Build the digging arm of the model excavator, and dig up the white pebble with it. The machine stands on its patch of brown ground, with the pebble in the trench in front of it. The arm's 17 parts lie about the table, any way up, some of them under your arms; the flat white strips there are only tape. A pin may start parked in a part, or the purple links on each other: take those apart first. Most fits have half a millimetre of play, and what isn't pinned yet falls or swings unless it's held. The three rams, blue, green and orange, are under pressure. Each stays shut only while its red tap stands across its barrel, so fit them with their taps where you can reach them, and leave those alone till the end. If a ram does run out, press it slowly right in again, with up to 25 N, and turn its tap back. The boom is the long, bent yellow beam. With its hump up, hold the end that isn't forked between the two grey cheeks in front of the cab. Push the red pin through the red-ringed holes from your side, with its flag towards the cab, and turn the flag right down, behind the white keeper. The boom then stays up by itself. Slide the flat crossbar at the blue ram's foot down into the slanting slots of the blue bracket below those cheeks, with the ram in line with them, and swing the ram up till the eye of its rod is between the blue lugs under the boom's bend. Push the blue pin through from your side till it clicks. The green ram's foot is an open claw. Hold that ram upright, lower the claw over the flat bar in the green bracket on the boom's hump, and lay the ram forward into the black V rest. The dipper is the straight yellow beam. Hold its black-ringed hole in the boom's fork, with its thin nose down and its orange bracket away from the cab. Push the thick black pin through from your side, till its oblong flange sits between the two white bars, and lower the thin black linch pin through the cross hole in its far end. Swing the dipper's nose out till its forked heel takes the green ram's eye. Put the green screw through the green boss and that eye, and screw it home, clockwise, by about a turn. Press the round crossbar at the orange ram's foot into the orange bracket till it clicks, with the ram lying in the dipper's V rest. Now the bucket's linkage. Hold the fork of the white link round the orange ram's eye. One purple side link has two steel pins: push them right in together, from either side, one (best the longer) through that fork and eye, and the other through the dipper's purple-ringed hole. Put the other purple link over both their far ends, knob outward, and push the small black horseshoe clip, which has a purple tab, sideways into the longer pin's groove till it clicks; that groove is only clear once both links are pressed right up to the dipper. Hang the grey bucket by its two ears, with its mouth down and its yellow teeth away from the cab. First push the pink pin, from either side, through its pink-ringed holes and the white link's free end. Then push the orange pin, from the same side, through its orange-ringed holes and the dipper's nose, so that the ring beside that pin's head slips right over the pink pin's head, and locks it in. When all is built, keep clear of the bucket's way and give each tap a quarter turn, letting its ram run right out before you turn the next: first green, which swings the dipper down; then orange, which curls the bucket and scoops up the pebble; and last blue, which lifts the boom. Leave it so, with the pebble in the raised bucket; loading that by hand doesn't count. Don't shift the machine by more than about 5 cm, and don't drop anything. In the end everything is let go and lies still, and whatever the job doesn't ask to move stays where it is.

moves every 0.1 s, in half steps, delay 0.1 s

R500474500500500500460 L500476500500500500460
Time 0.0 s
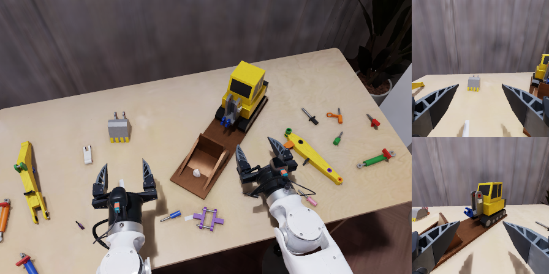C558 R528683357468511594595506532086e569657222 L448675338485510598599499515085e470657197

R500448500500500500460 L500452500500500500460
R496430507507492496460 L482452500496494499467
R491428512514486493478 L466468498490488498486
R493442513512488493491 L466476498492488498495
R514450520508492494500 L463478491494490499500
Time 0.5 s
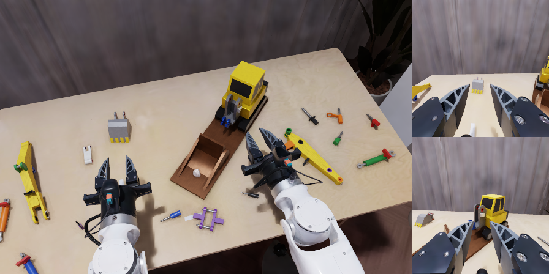C558 R527670358462508592593501538032e572657223 L444668338481516597598499520039e471657197

R534448529506494493500 L455486483494490499500
R537454527506496493500 L460488485496492499500
R541466526501498494500 L456496479494492501500
R550476530497500495500 L445498473494492501500
R560476533495504497500 L439500469496492501500
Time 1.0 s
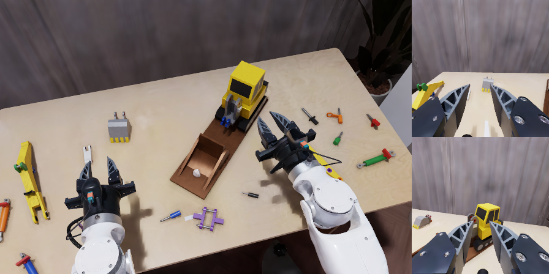C558 R535661364458508591591495542031e578658228 L433666334474521594596499527038e470657196

R562484533492506498500 L442504468496492499500
R563488531490508498500 L441508470496492499500
R565496530490508498500 L439510471498492501500
R563498527490508498500 L438514475498494501500
R565506528486510499500 L440520478498494500500
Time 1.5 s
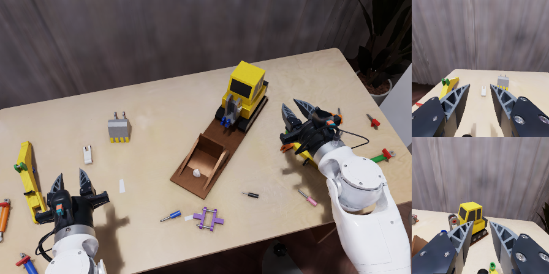C558 R551659372464517592593497537031e583658235 L418667326467524591594500534038e468656194

R564506525486510499500 L439522481
R564508523486510499500 L438524483498496501500
R565512521484512500500 L437526489498494501500
R565514521484512500500 L440526494
R565514520485512501500 L440530500500496500500
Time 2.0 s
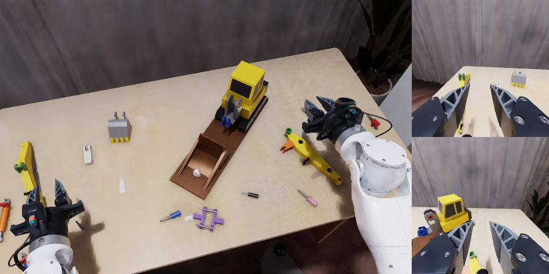C558 R567663377473531591596502528031e586657241 L403673323464525590593500537038e463656194

R566516516484512500500 L437530504
R565520511482514500500 L443532513498496500500
R565518511484514500500 L443532517
R564520509483514502500 L449532525
R566522507481514502500 L449532525500498502500
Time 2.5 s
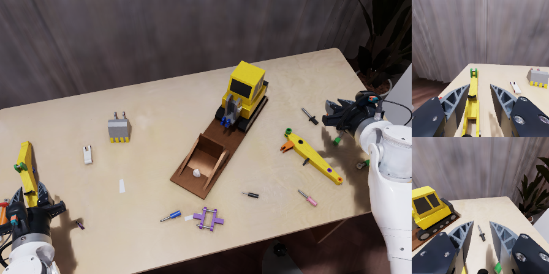C558 R583669380483546587598506516031e589656248 L389682326461526589592500540038e456657201

R565524505481514502500 L460526530
R565524503482514500500 L469522534
R564524499480514499500 L487510522
R564524499480516499500 L496502507
R563524496480516499500e525484526
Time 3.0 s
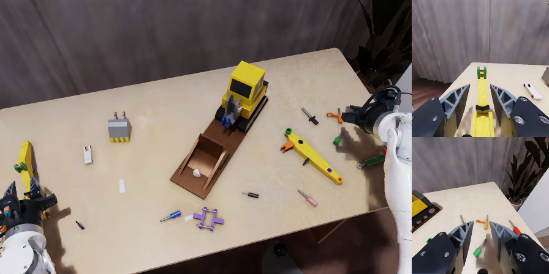C558 R600676380493562578600508502031e593653254 L381686332460525588591501541038e450658209

R561526494480514499500e575460514
R562526490478512497500
R559532483477510493500
R536524488487506495500
R529518490491506496500
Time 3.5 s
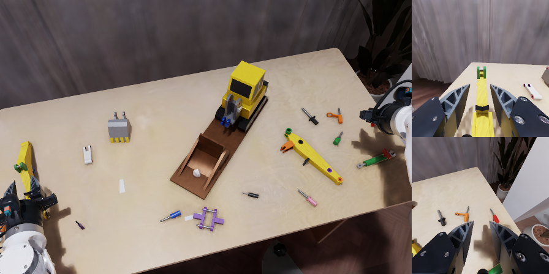C558 R614682378503575566599506489031e606644259 L381687332460525588591501541038e450658209

R531516491488506497500
R530512493488506497500e528472511
R526510496493504496500
R515508497495502497500
R510508500
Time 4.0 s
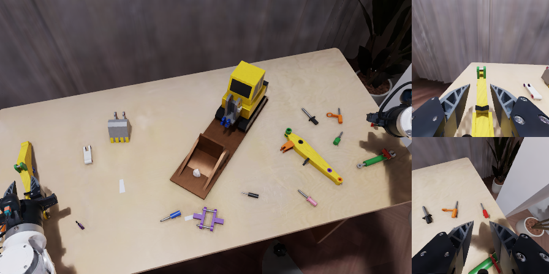C558 R622686376508580559599502484031e612639260 L381687332460525588591501541038e450658209

R509508504498502500500e521478507
R510510502496502499500e525472506
R512510501495502495500
R509510504
R505506503e517478506
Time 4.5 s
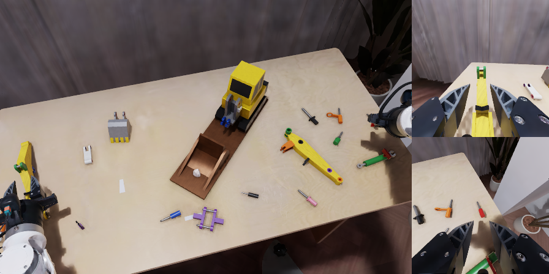C558 R624689376510582557598501482031e615636262 L381687332460525588591501541038e450658209

R504504501e518478502
R507502497
hold
hold
hold
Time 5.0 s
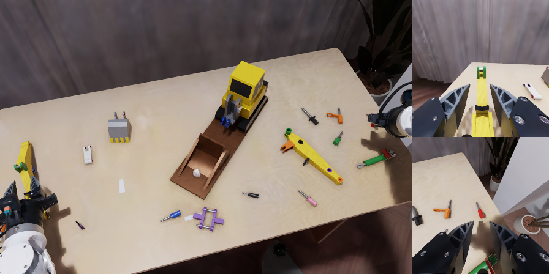C558 R624689377510581557598500482031e617632263 L381687332460525588591501541038e450658211

R501504502498494500500 L497506514502498499500
R503508507498488500500 L491512529
R508508510500486500500 L489514538
R508510510500484500500e528454513 L486512542502500499500
R510512509498482500500e527452517 L484508533
R511514507499480498500 L488508524
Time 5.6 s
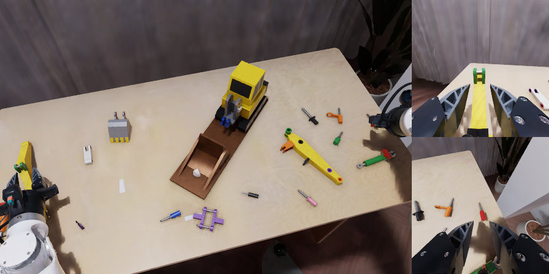C558 R624691379502582558600502494031e621627265 L379689340460524589591500541038e448657217

R508514510499482498500 L495504511
R508512510498482500500
R507514516500488500500 L500500500500500500462
R508520518500494498500 L500500500500500500462
R498522518 L500500500500500500477
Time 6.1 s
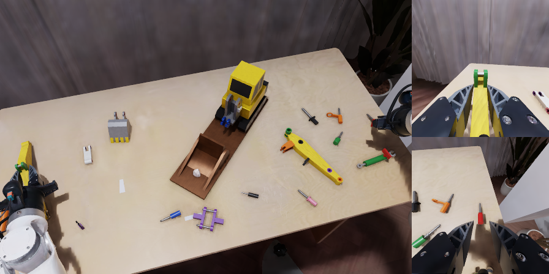C558 R626695382494582557600501509031e622622269 L378690342460524589591499541021e447657220

R497520514 L500500500500500500481
R498510510 L500500500500500500481
R497502503 L500500500500500500481
R500498502500500500469 L503482495
R498498501500500500469 L507464489
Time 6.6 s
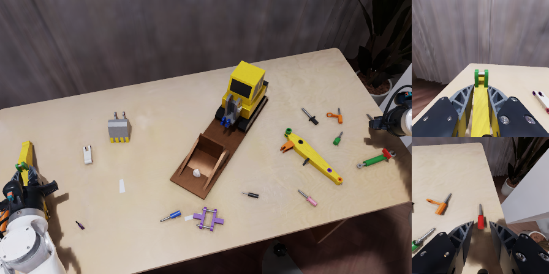C558 R626699384494582556599501510024e619623273 L378690342460524589591500541020e447657220

R500498502500500500484 L505450487
R500498502500500500490 L506448485
R498500501500500500490 L502466490
R498500501500498500490e503490503 L501486496
Re503490503 L499496498
